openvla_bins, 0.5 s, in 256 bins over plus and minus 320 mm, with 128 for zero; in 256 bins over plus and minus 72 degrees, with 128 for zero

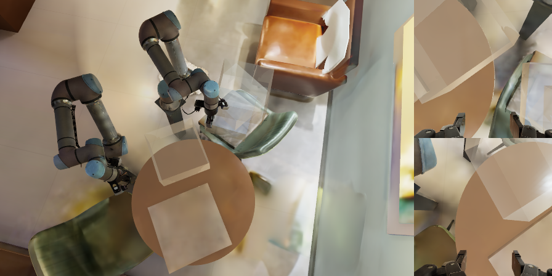R -431 231 1485, 23 32 92, 96 11 -27, 62. L 25 -94 1582, 2 49 87, 24 -85 47, 61. Camera 1799, 0 -30 -95

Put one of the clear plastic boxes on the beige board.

141 104 161 166 145 187 1 123 146 148 134 87 106 0
